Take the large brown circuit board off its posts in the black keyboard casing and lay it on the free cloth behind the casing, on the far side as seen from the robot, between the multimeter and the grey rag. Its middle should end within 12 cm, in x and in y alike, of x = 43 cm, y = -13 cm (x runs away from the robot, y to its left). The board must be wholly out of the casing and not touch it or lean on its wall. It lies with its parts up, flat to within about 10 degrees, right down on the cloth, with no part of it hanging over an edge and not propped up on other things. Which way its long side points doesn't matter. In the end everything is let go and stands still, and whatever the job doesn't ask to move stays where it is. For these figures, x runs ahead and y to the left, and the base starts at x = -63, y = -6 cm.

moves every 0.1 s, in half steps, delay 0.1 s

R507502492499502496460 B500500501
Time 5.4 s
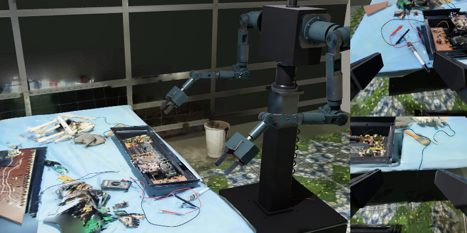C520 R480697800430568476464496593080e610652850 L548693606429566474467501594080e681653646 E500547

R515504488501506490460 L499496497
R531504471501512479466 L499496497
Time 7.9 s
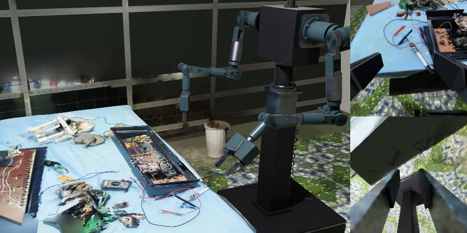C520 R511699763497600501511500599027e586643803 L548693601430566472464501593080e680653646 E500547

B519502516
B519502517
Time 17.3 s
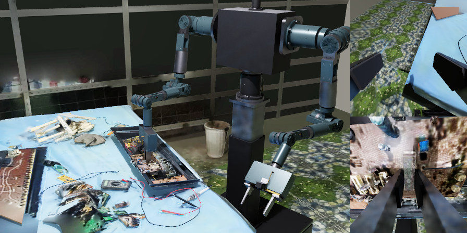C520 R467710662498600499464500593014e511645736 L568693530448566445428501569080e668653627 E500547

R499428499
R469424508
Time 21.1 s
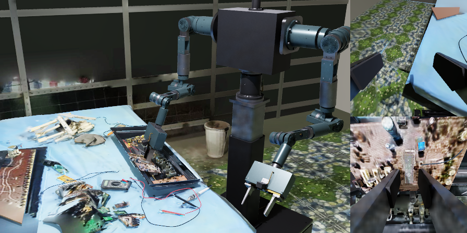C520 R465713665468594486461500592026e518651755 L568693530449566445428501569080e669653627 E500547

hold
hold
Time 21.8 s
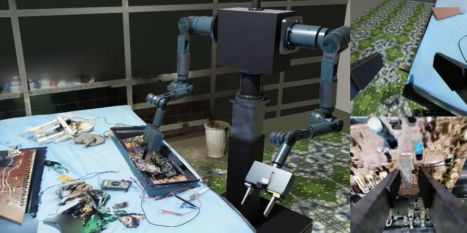C520 R463714665470595488465501594026e517651753 L568693530449566445428501569080e669653627 E500547

R499506499
R499506499
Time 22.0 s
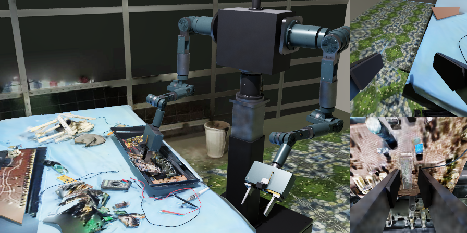C520 R463715665470595489466500594026e517651752 L568693530449566445428501569080e669653627 E500547

R499506499
R499506499
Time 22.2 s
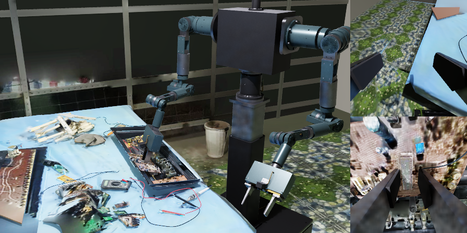C520 R463715665470595489465500594026e517650752 L568693530449566445428501569080e669653627 E500547

R499508499
R497508500
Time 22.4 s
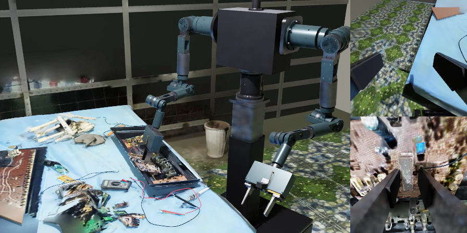C520 R463716665470595488466501594026e517650752 L568693530448566445428501569080e668653627 E500547

R500500500
R500500500
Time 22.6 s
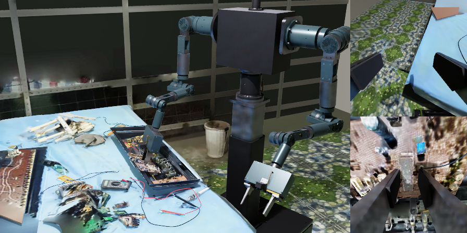C520 R463716665470595488466501594026e517650752 L568693530448566445428501569080e668653627 E500547

hold
hold
R500502500500500500474
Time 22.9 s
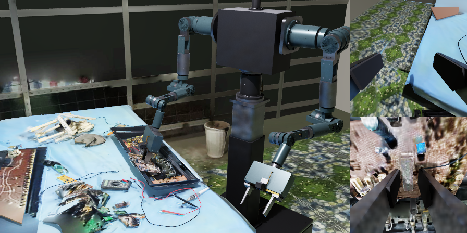C520 R463716665470595488465501594020e517650752 L568693530448566445428501569080e668653627 E500547

R500502500500500500474
R501502501500500500487
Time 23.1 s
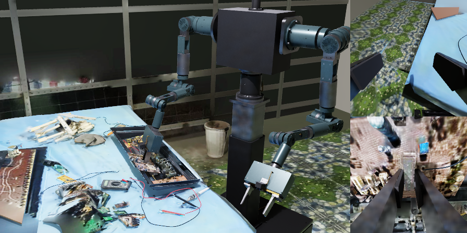C520 R463716664470595488465501594014e517650752 L568693530448566445428501569080e668653627 E500547

R500500500500500500487
R500500500500500500487
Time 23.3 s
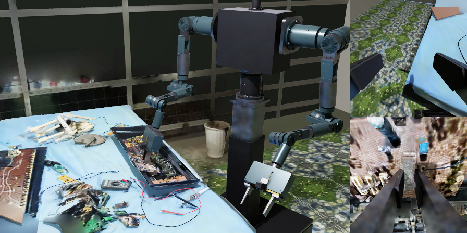C520 R463716664470595488465501594014e517650752 L568693530448566445428501569080e668653627 E500547

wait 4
R500498500
R500494500
R499482499
R499474499
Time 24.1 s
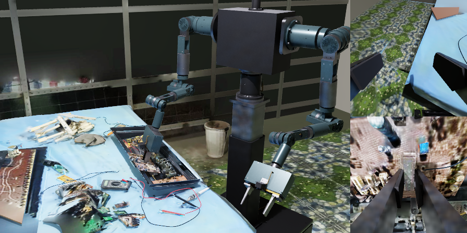C520 R463715665470595488466501594014e517650752 L568693530448566445428501569080e668653627 E500547

R499458499
R499446499
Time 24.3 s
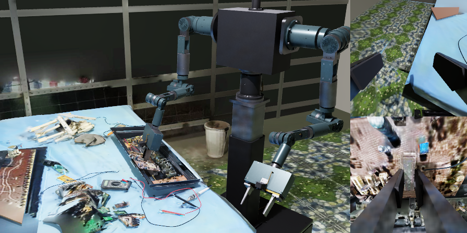C520 R463711665470595489466500594014e517650752 L568693530448566445428501569080e668653627 E500547

R493434498501500496490
R492426500503500492490
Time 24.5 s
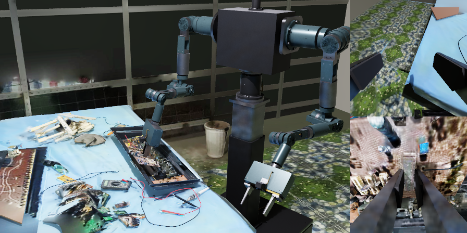C520 R462703666473596491466500594014e515650750 L568693530448566445428501569080e668653627 E500547

R465434504503498489490
R442448515503498489490
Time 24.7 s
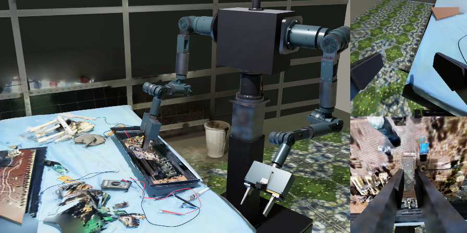C520 R459696666478597491465501594014e511649747 L568693530448566445428501569080e668653627 E500547

R425466520504500490490
R420480524506500489490
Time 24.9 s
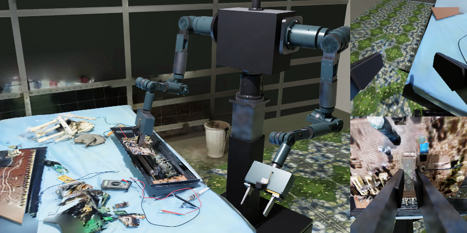C520 R453693668480598492465500594014e506647745 L568693530448566445428501569080e668653627 E500547

R418488527504500487490
R416494526503498489490
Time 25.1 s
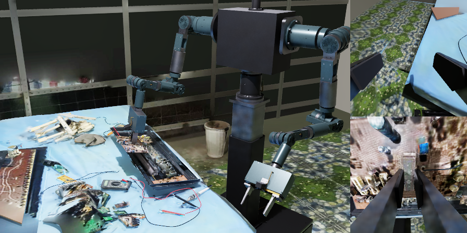C520 R445693671486599494464500593014e500646743 L568693530448566445428501569080e668653627 E500547

R415496527506498489490
R418496527506500489490
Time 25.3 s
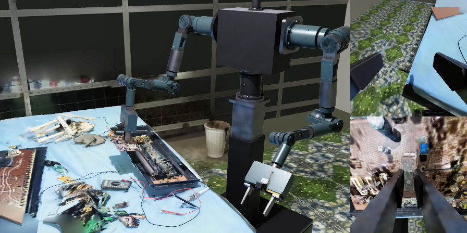C520 R436693674490599496463500593014e493643742 L568693530448566445428501569080e668653627 E500547

R418498527504500487490
R418500527504498487490
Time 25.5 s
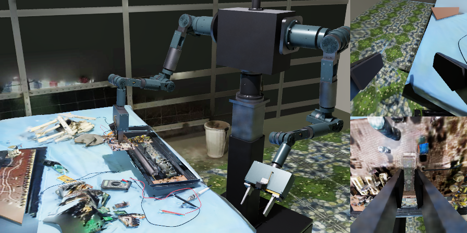C520 R428693677495600498463500593014e486640740 L568693530448566445428501569080e668653627 E500547

R419508526503500492490
R420516524501500496490
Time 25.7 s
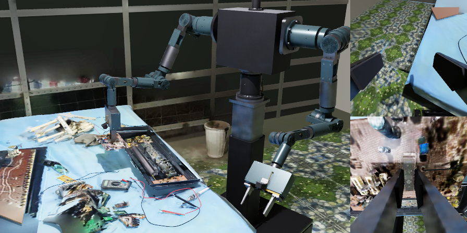C520 R417695680499600500463500593014e479635739 L568693530448566445428501569080e668653627 E500547

R426530524
R432542522
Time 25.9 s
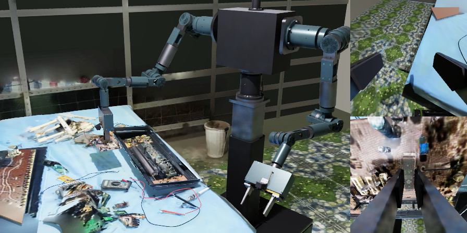C520 R411697682499600500463500593014e476633739 L568693530448566445428501569080e668653627 E500547

R450556518
R463566514
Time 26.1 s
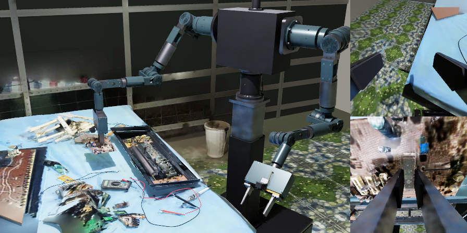C520 R404705684499600500463500593014e472630738 L568693530448566445428501569080e668653627 E500547

R480570508
R490568504
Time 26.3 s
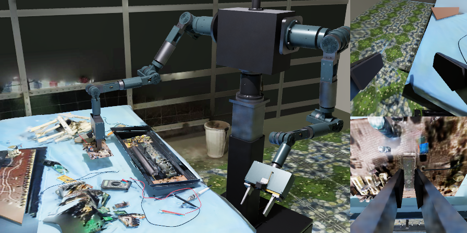C520 R403711685499600500463500593014e471629737 L568693530448566445428501569080e668653627 E500547

R497556500
R501542499
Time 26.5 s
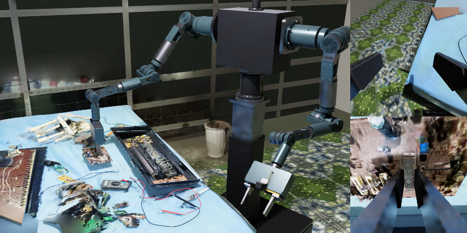C520 R402718686499600500463499593014e470627736 L568693530448566445428501569080e668653627 E500547

R500524497
R501512499
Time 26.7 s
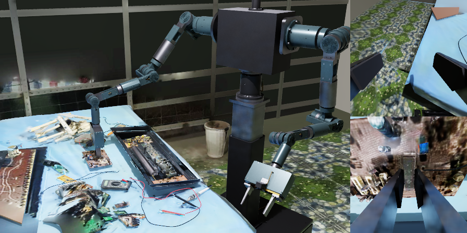C520 R402721686500600500463500593014e469626735 L568693530448566445428501569080e668653627 E500547

R499504499
hold
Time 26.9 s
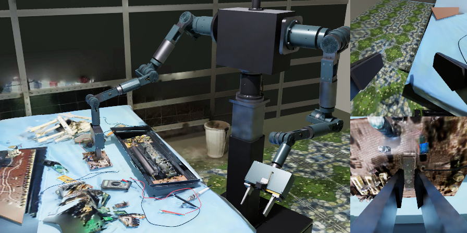C520 R402721686500600500463500593014e469626735 L568693530448566445428501569080e668653627 E500547

hold
hold
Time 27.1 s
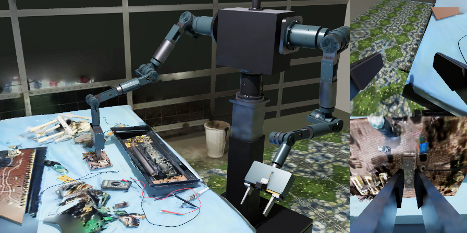C520 R402721686500600500463500593014e469626735 L568693530448566445428501569080e668653627 E500547

R500502497
R500504500
R500504500
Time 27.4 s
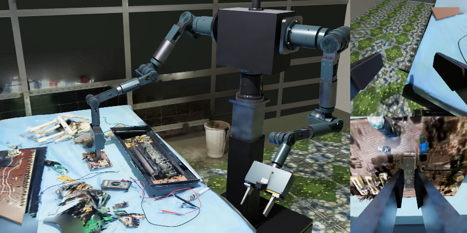C520 R402722686499600500463500593014e469626735 L568693530448566445428501569080e668653627 E500547

R500506500
R500506500
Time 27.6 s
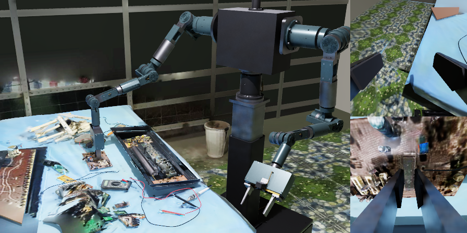C520 R402722686499600500463500593014e469626735 L568693530448566445428501569080e668653627 E500547

R500506500
R501506499
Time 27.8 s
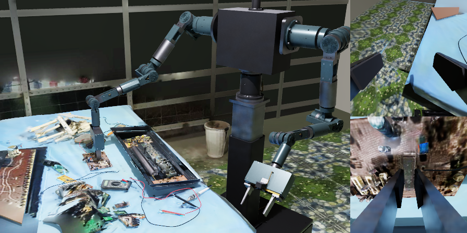C520 R402722686499600500463500593014e468625734 L568693530448566445428501569080e668653627 E500547

R500500500
R500500500
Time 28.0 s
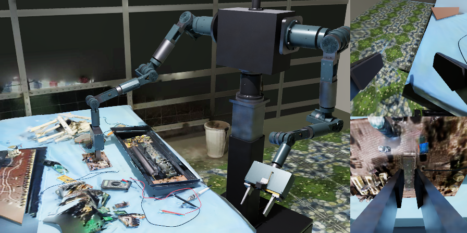C520 R401722686499600500463500593014e468625734 L568693530448566445428501569080e668653627 E500547

hold
hold
R500498500500500500514
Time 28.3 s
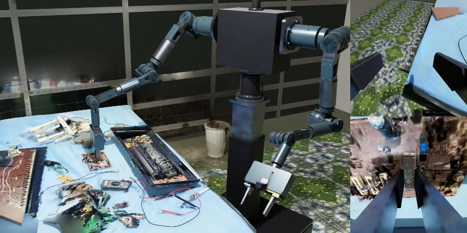C520 R401722686499600500463500593014e468625734 L568693530448566445428501569080e668653627 E500547

R500494500500500500513
R500488500500500500506
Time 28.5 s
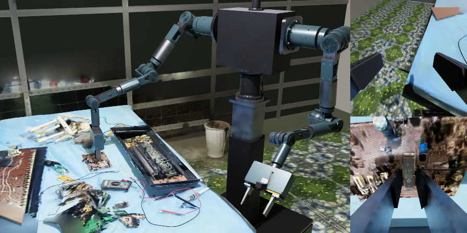C520 R401721686499600500463500593027e468625735 L568693530448566445428501569080e668653627 E500547

R500482500
R500460500
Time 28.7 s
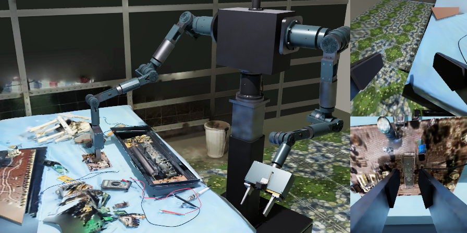C520 R401720685499600500463500593027e469626735 L568693530448566445428501569080e668653627 E500547

R501438501
R506428503
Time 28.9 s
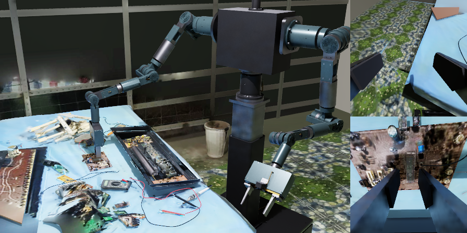C520 R402711685499600500463500593027e470628737 L568693530448566445428501569080e668653627 E500547

R511426506
R510448504
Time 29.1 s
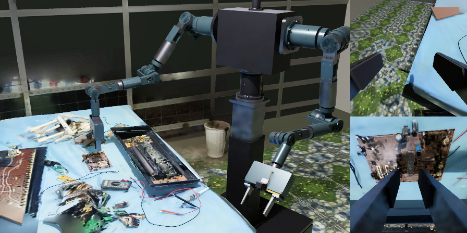C520 R403704685499600499463500593027e471630738 L568693530448566445428501569080e668653627 E500547

R506470503
R504488501
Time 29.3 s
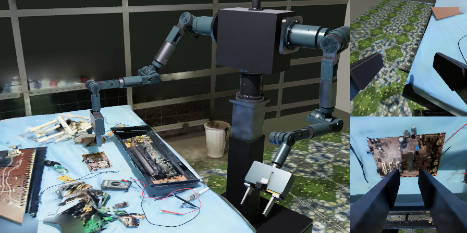C520 R404701686499600499463500593027e472630739 L568693530448566445428501569080e668653627 E500547

hold
hold
